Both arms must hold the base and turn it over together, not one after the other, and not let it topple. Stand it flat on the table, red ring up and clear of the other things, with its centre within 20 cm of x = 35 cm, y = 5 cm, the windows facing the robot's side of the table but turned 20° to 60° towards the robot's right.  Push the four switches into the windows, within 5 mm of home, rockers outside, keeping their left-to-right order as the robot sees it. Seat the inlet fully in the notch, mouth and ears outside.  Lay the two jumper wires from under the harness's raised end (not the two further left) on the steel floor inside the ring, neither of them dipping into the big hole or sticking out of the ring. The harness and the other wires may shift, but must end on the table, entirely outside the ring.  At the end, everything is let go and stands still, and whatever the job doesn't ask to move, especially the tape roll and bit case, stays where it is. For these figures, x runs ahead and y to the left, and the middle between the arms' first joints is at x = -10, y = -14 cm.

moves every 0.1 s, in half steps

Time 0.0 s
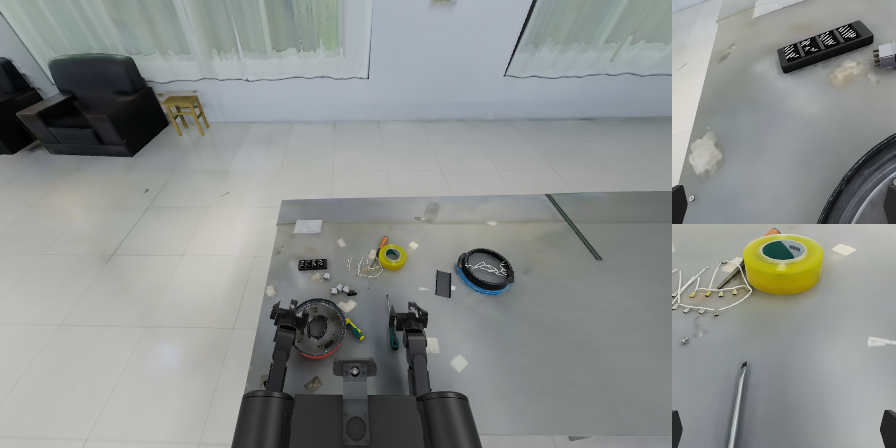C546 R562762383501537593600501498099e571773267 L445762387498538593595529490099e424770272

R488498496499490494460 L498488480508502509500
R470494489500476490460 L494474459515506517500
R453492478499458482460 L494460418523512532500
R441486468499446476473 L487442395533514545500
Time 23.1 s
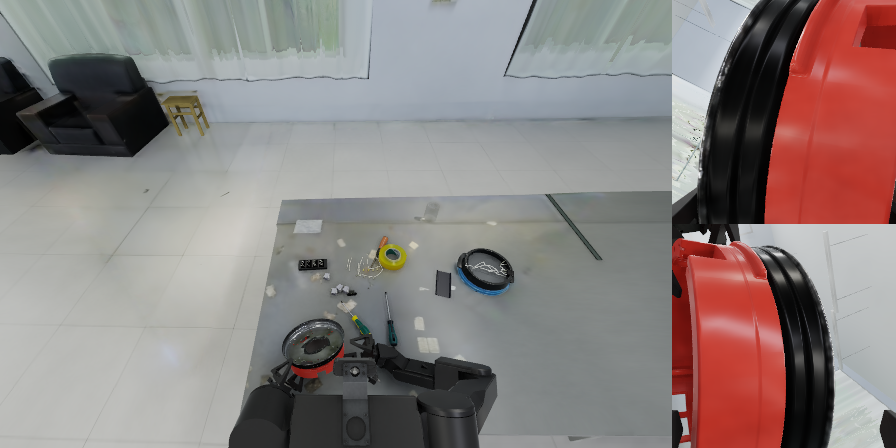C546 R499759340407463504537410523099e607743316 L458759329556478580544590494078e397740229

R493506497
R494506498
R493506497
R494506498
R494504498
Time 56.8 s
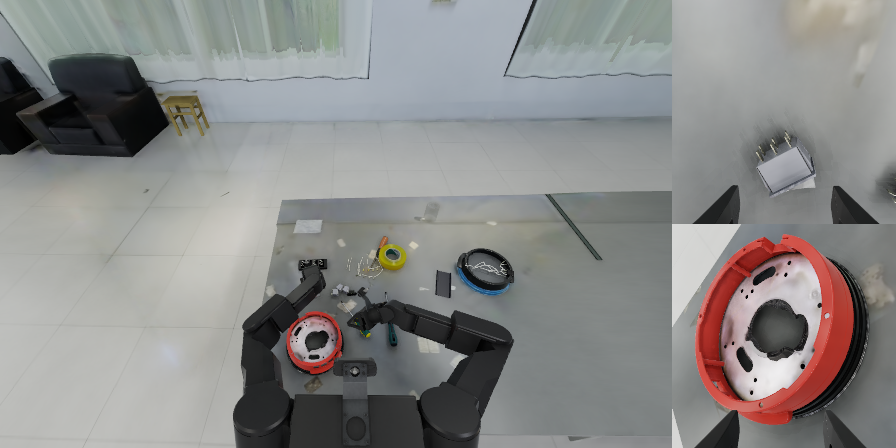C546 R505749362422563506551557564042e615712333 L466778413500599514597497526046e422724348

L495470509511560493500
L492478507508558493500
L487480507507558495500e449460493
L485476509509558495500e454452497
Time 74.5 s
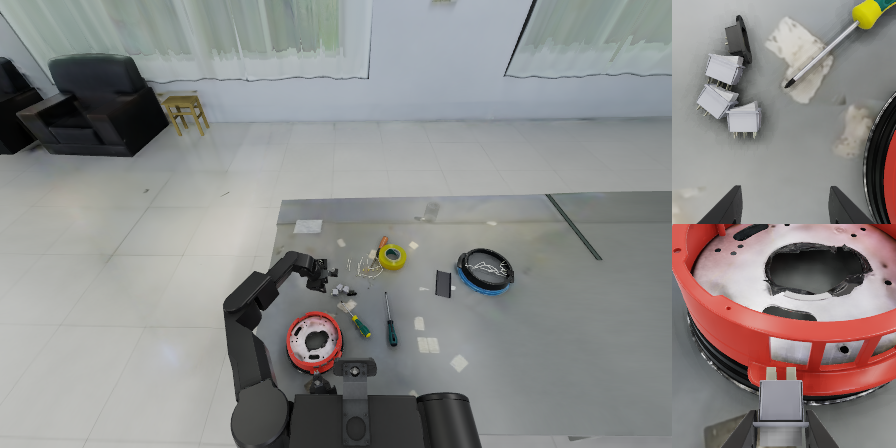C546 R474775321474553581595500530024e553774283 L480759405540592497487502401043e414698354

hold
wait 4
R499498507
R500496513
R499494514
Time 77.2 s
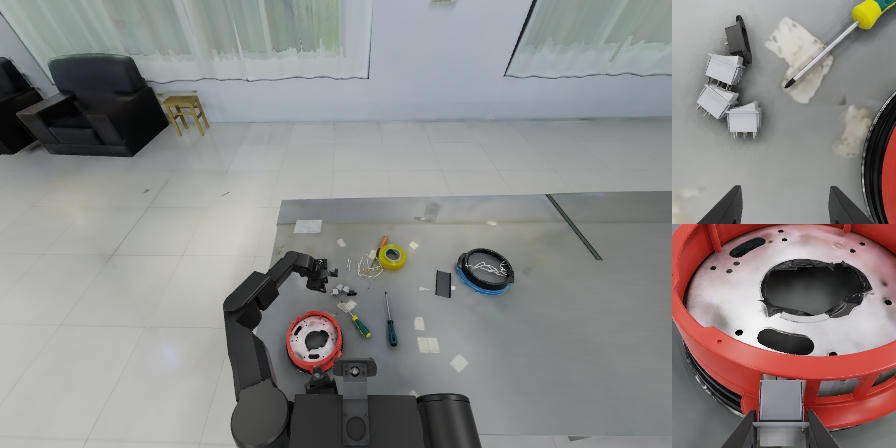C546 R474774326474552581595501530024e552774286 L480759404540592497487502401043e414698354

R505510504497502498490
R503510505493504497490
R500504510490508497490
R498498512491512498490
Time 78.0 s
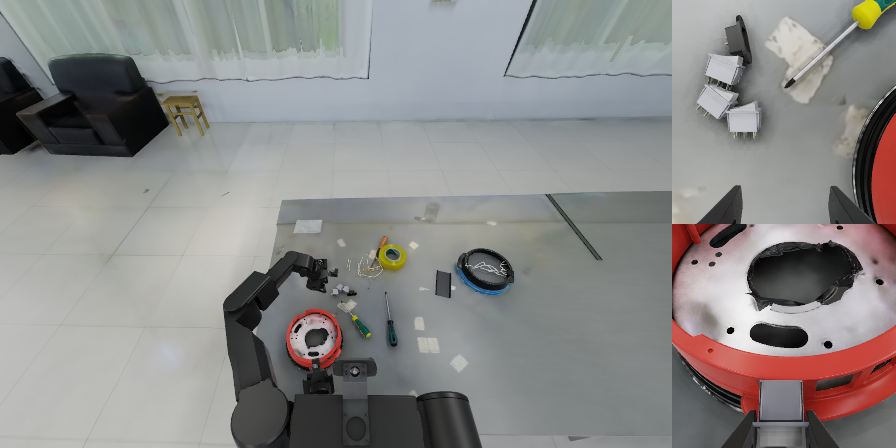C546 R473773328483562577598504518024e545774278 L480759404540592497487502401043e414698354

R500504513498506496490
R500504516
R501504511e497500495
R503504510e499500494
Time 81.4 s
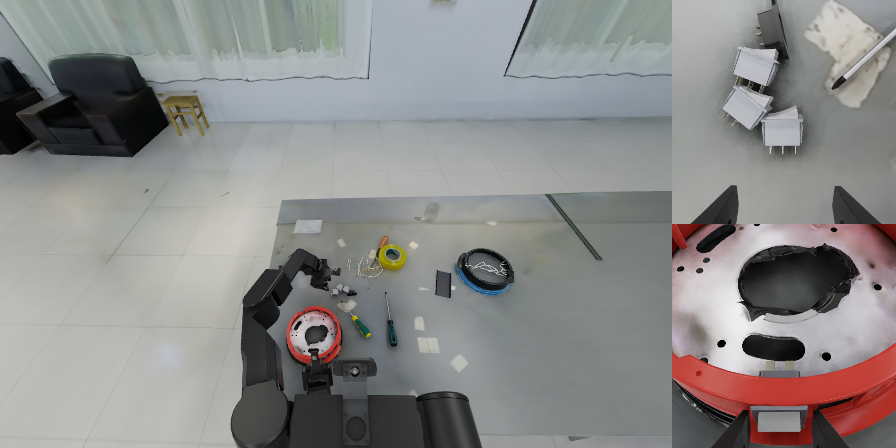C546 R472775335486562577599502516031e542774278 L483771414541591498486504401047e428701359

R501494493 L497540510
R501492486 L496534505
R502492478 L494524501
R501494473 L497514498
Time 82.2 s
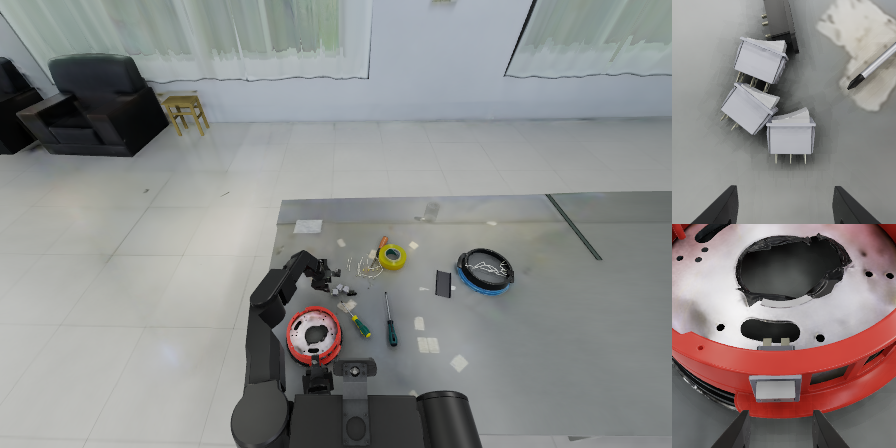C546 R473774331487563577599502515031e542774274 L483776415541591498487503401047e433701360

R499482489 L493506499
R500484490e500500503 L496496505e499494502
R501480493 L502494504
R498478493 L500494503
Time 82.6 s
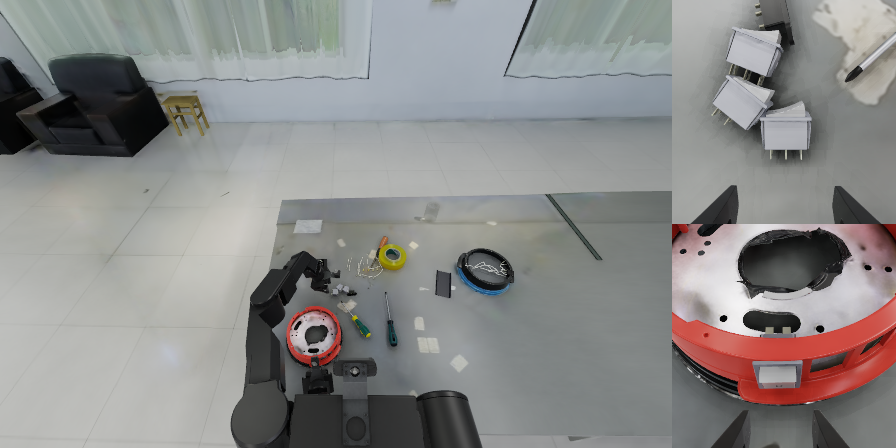C546 R474773329488564576599501515031e542774274 L483777415540592497487502401047e433701360

R500480497 L500496503
R497486498
R497486498
R497488498
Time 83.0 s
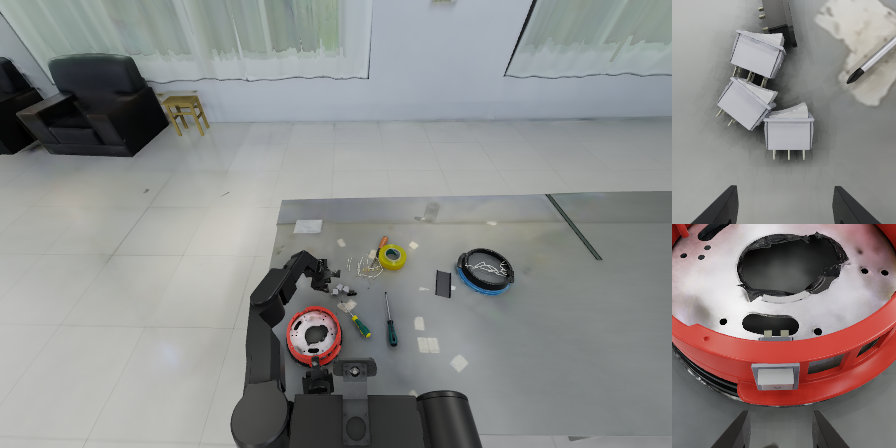C546 R474773329488563576599502515031e542774274 L483777415540592497487503401047e433700360

R497488498
R497488498
R498490499
R500494500
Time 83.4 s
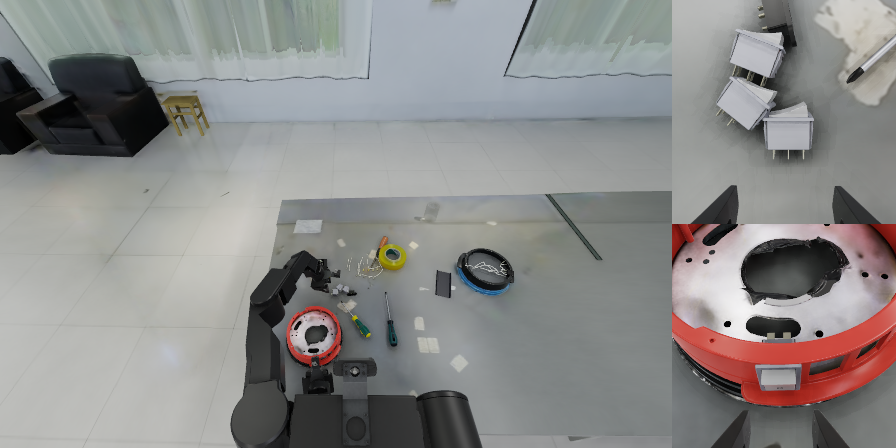C546 R474771329487563577599502515031e542774274 L483777415540592497487503401047e433700360

hold
hold
hold
hold
R510492513496492505511 L508508496499498502488
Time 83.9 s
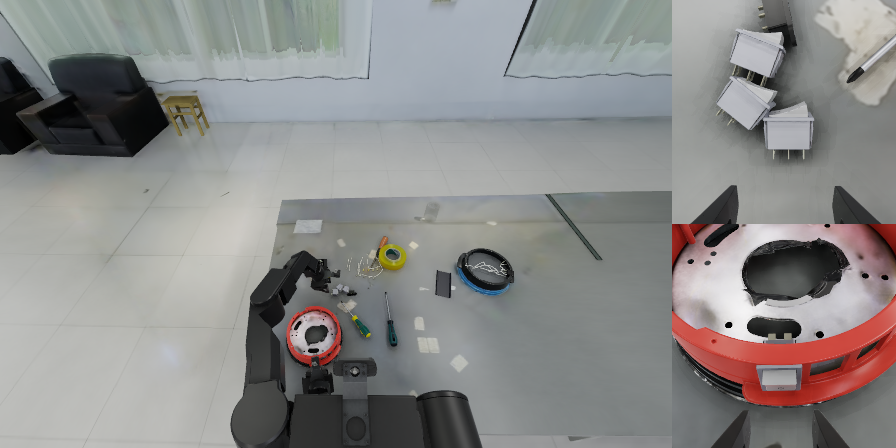C546 R473771329485563576599504517033e544774275 L483777415540592497488503401045e434700360

R523484526491484508511 L517518495497498500488
R555466556486472514507e586500571 L524528489496500499494
R577462574479464519500e622490595 L532536485
R599442594483468525500 L529542482493502502500
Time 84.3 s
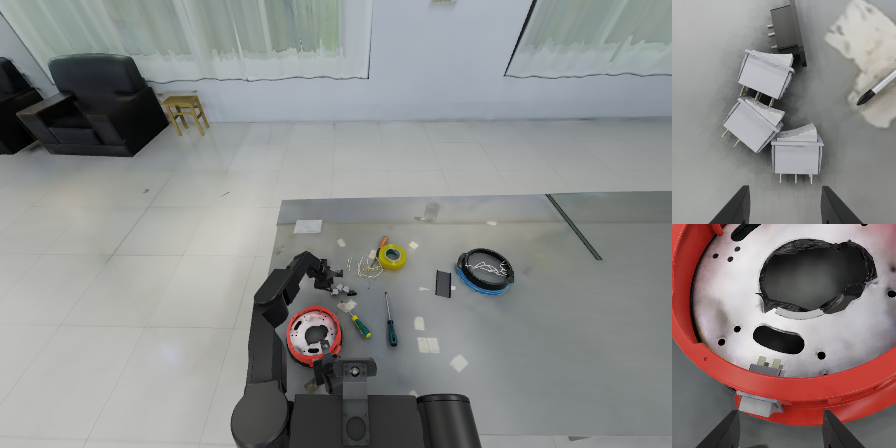C546 R477768334463571560592517536041e555774286 L486778416541591498489503401035e436701361

R595436599486466524500 L522542482493502502500
R596436597484466523500 L512534492
R596444597481468521500 L505530494
R598448601482470519500 L501528493
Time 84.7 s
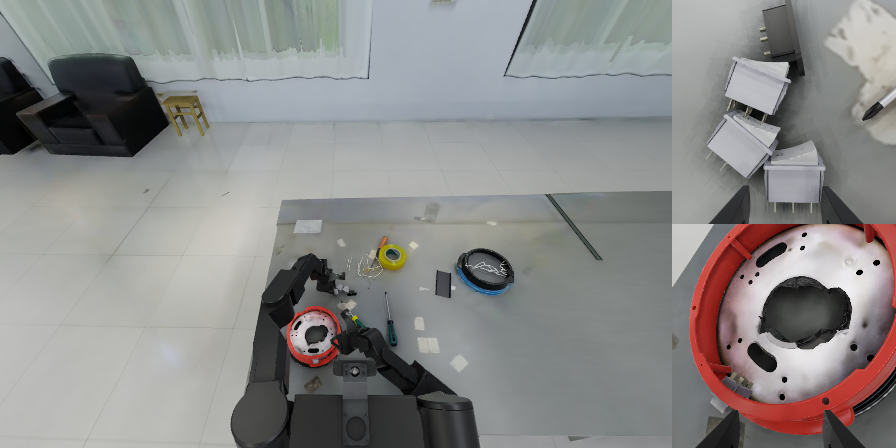C546 R492754350430567524565545561041e584761308 L488783415541591496489501401035e442702361

R594456603481470518500e611418553 L503524493
R583482595483484509500e586428546 L506520489
R573498584487494500500 L506520489
R536506539489498501500 L509516489
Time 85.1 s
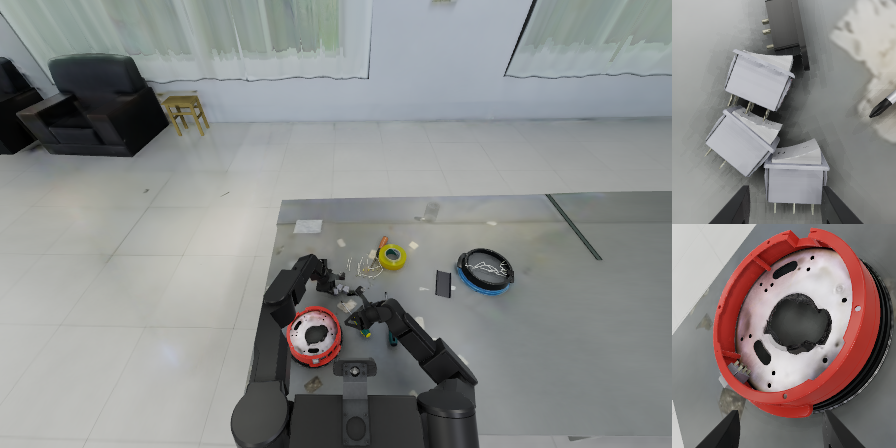C546 R503747361421562506549556567041e598750316 L488784416540591496489501401035e443703361

R522514527494506498500 L509514489
R516510515497504498500e514490501 L506514489
R516510515497506498500 L506514489
R517508514497504498500 L506514489499502502464
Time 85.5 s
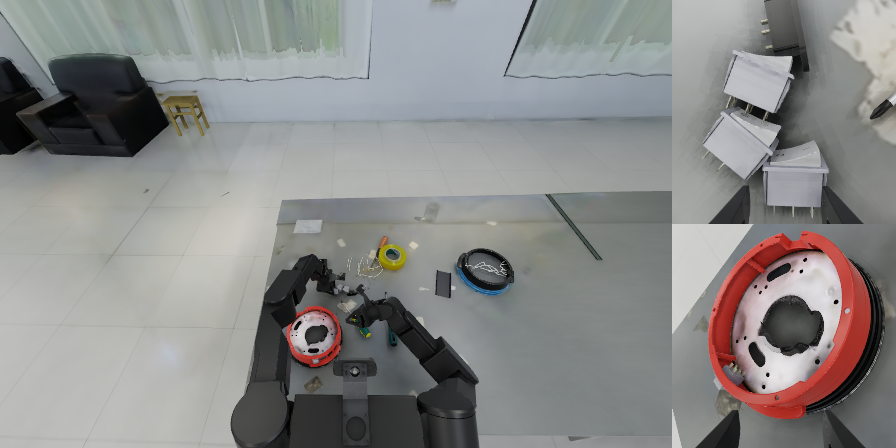C546 R504747363422562506550556566041e598749316 L488784415540591496489500401035e444703361

R514510508497504498500 L507512491497502500464
R511508509 L505508494498500499476
R506506505 L504508495499500502476
R505504504 L498508493499500502476
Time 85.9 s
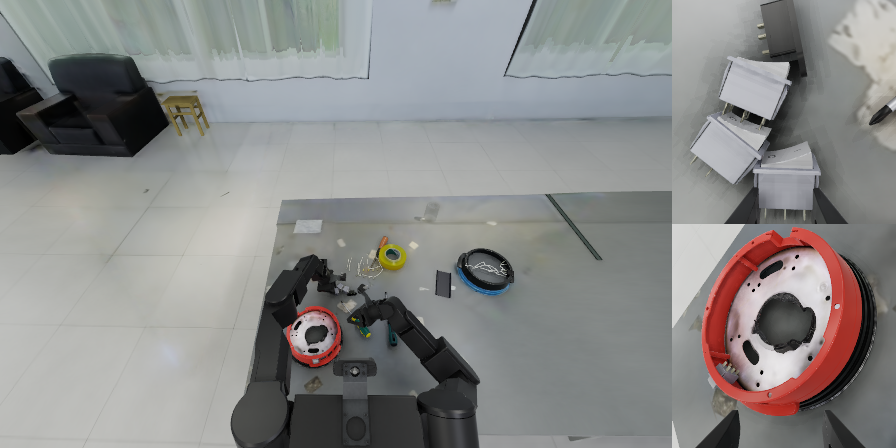C546 R505748364422563507551557565041e599749316 L489785415540592496489500401025e444703361

L499508494
L498508493
L497500495
L494490495e487494500
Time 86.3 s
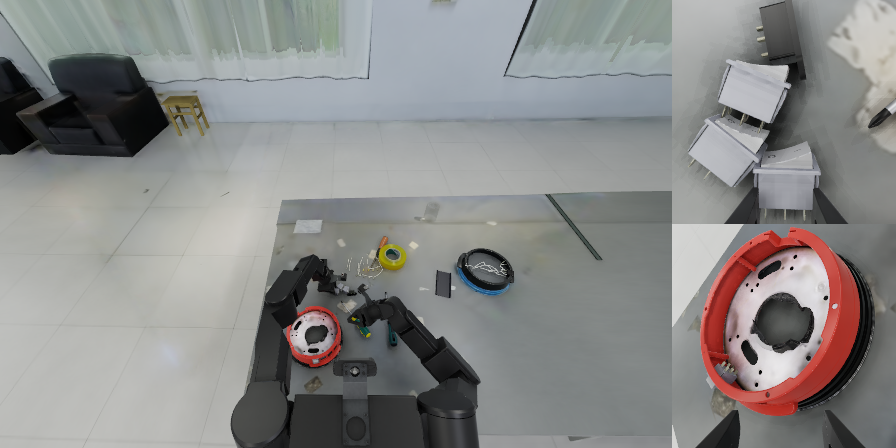C546 R506749365422563507551557564041e600748316 L490785414540591495489499401025e444703361

Re516480512 L493470497
Re520476513 L478450505
R504502501 L480442515
R494498498 L489444520
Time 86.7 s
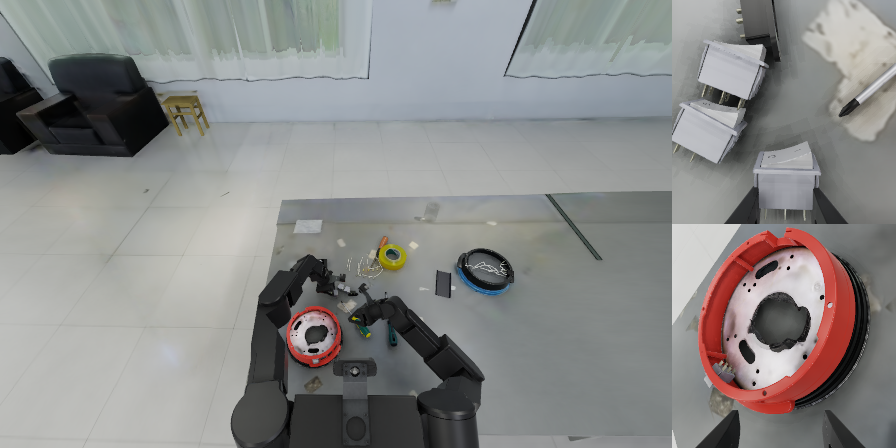C546 R506748365423563507552556564041e602746317 L487782412538592493489497401025e439703361

R493498497 L499454520505500497490
R494498498e507488508 L499464517505500497490
R495500496e507488508 L493472518
L493472518
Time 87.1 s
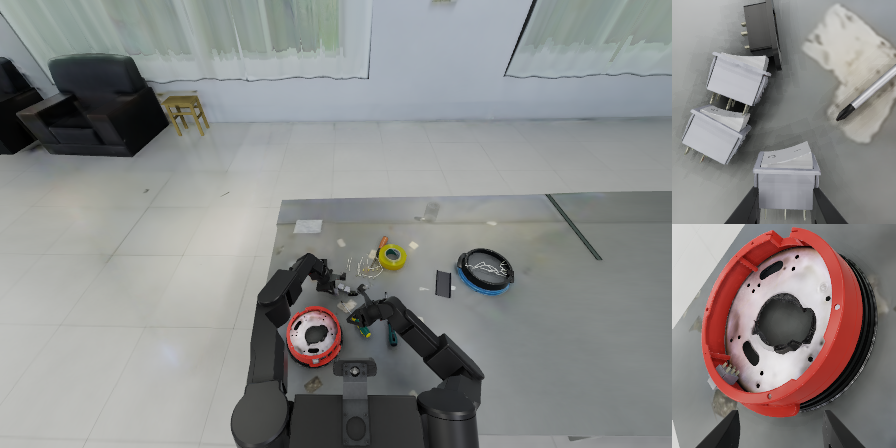C546 R505749364422562506551557564041e602745318 L488781412539592493488497401025e439702361

R506498502 L493472518
R504498501 L493472518
L493478515
L497486507
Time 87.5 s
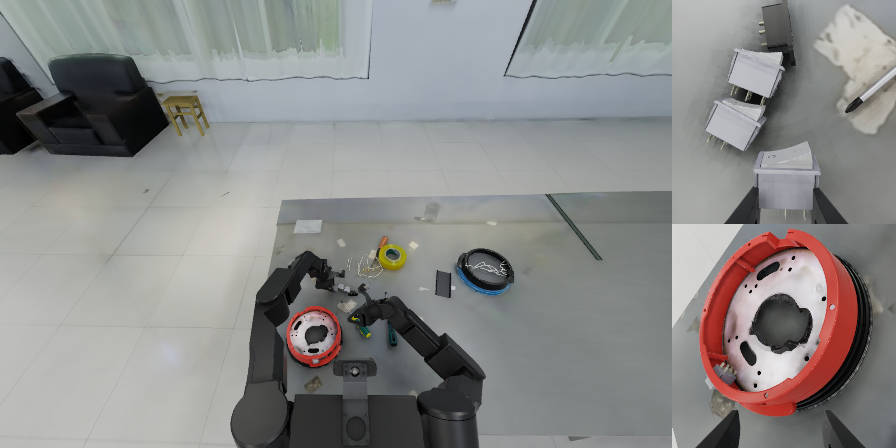C546 R506749365422563507552557564041e603744318 L487778414539592495489499401025e437700361

L502496501
hold
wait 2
R498496499 L503486487510504497490
R500494497 L505474471518506494490
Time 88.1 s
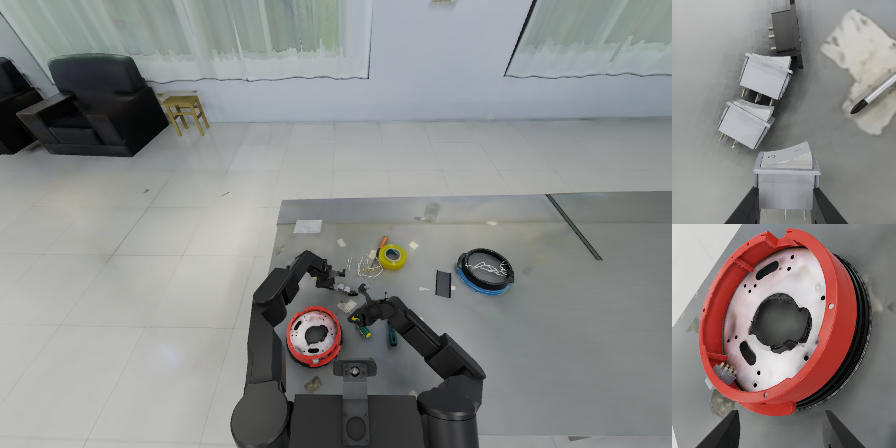C546 R506749365423563507552557564041e603744318 L487774415540592500489505401025e432701359

R497494498 L507454434532516485490
R498494496 L515452402542522482490
R498494496e509486507 L528438382550528479490
R498494496e511484509 L531424374557530477490
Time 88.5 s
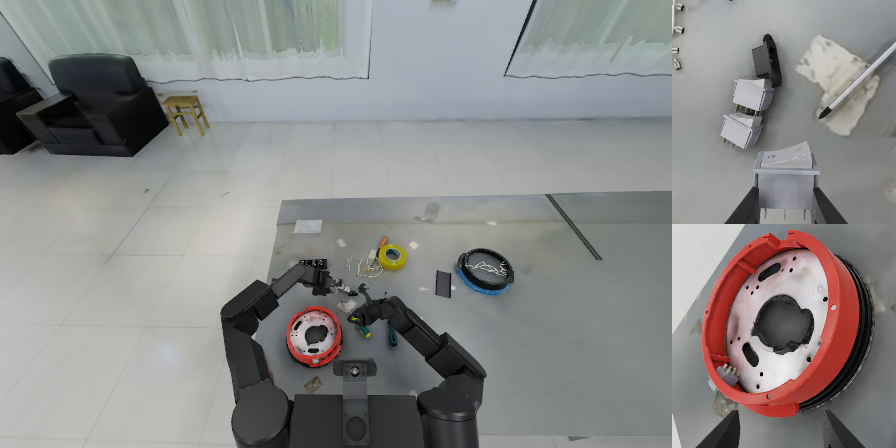C546 R506748365422563507552557563041e604743319 L488765405549585521484533407025e408705349

R502496497 L529426367560530476490
R497496495 L527438363558530475490
R490498500 L531452361553530476490e425550412
R485500506 L528466369546528481490e444548419
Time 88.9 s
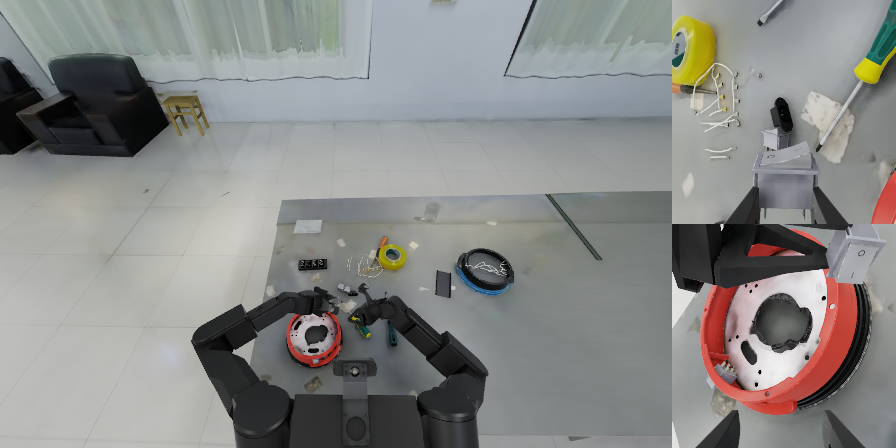C546 R506748365423563507552557564041e604742320 L491753385565562544477570433025e391711333

R477504513 L525476405534520483490
R465506518 L514484432522512489490
R460506524 L505494468509506495490
R466510527e472494532 L501504483
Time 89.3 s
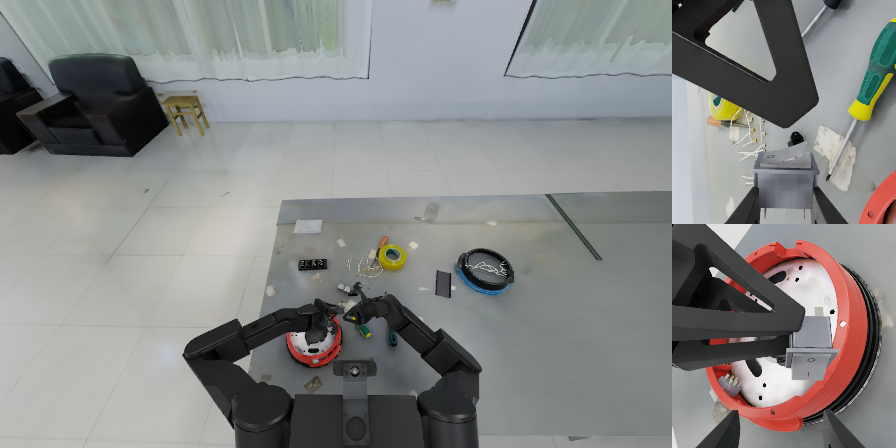C546 R501748366422562506551557565041e601743322 L493750375572551547478581445025e387715326

R473510524e479492527 L499506494
R479510519 L498506496
R486506512 L498506496
R489506507 L498506496
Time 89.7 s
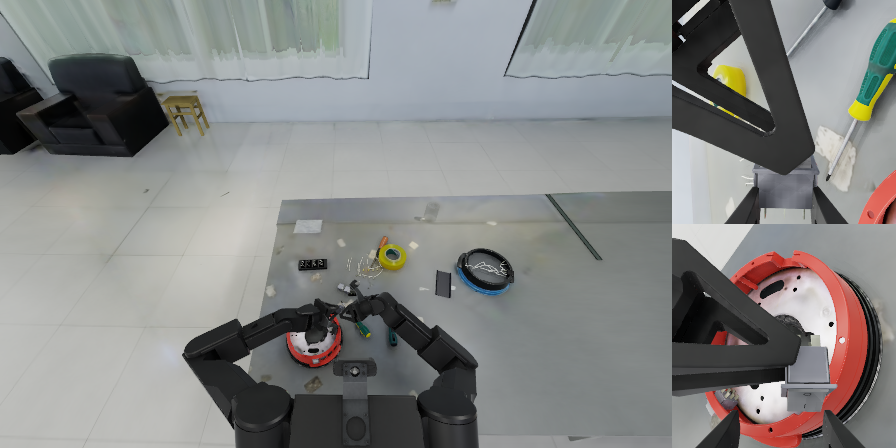C546 R498749369422563507551557565041e598742325 L493750374572551546478581445025e387715326

R492504507 L498506496
R494504508 L500504497
R494504508
R494504508
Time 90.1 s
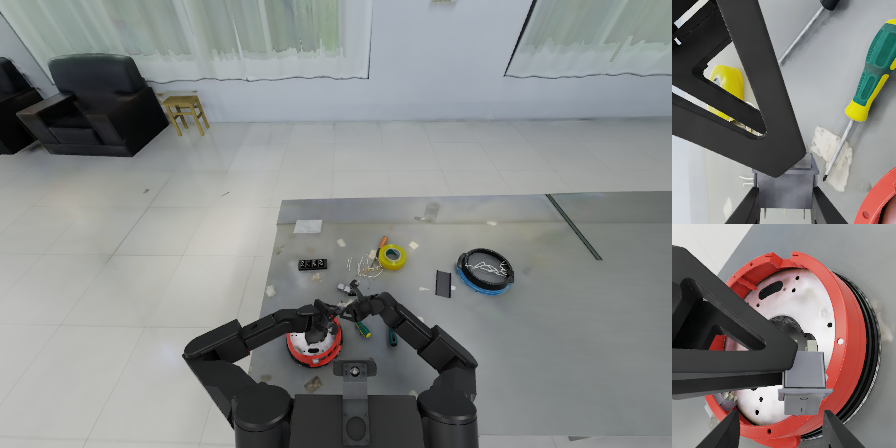C546 R498749369422563507551557565041e598742326 L493750374572551546478580445025e387715326

R495502503
hold
hold
hold
R499504504
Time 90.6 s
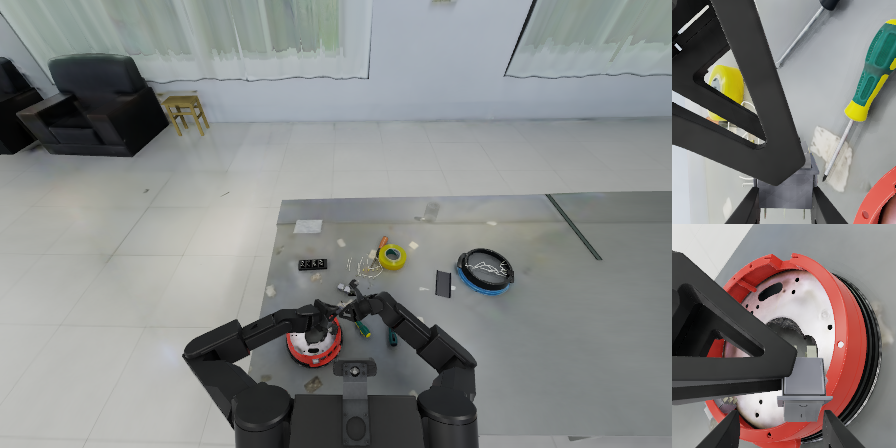C546 R498749370422563507552557564041e598742326 L493750374572552546478580445025e387715326

R499508504
R498512509499502502500
R498512509
R497514507500502503500
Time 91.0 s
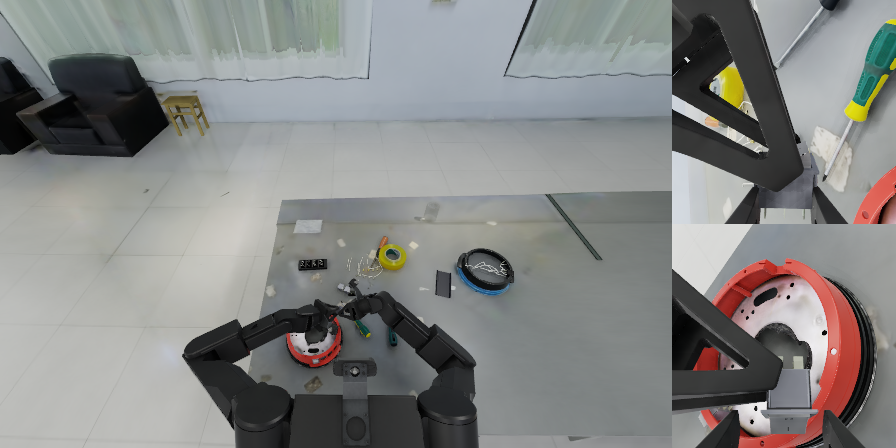C546 R497750372422562508552557564041e597742326 L493750374572552546478580445025e387715326

R495510506
R495510503
R496508499
R498508499
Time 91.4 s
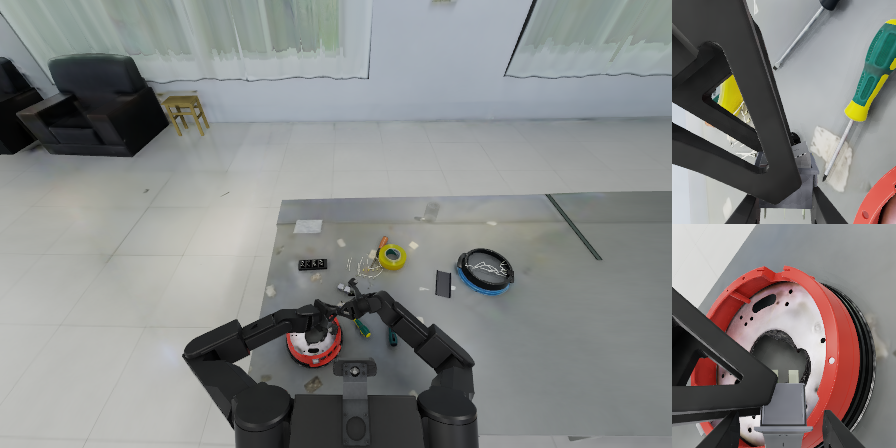C546 R496751373421561509551557564041e596742327 L493750374572552546478580445025e387715326

R500506497498500499460
R500506497498500499460
R500504497500500500473
R500504497500500500476
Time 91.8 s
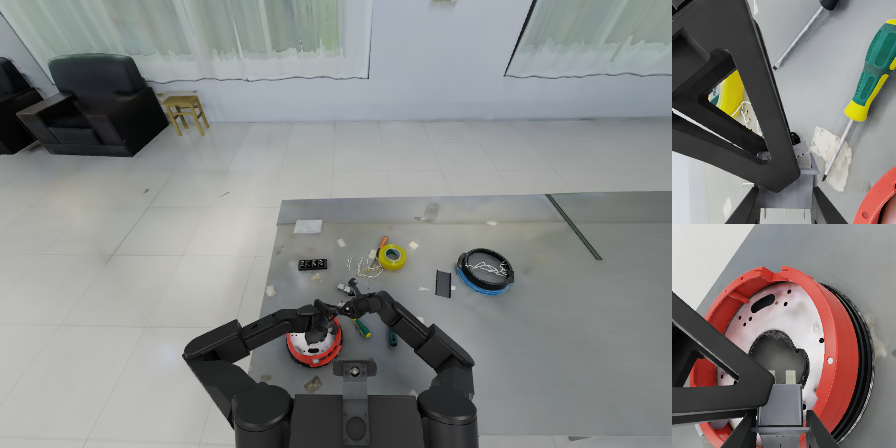C546 R496751373421561509552557563024e596742327 L493750374572552546478580445025e387715326

R500504497500500500476
R500504497500500500477
R500504497
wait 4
L500498500501500498520
L500498500501500498520
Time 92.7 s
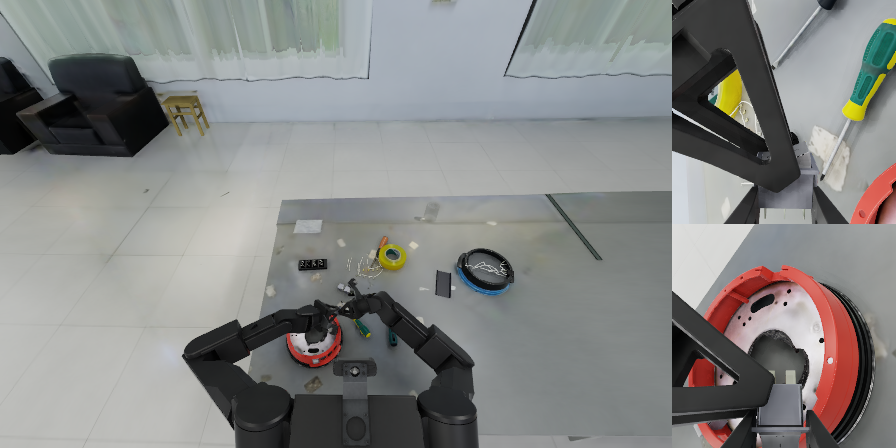C546 R496752373421561509552557564024e596743326 L493750374572552546478580445033e386715326

L500500500500500500518
hold
R500494500
R500494500
R500494500
L489490494
